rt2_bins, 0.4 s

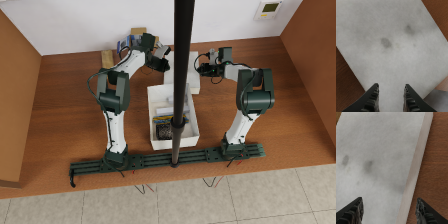R 447 -198 113, 61 40 -68, 16 -91 -38, 51. L 457 -3 147, 28 -58 -76, -65 -70 30, 26. Camera -190 34 890, 46 -3 -89, -9 -100 -2

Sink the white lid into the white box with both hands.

0 149 130 120 134 141 135 118 147 129 115 118 130 149 186
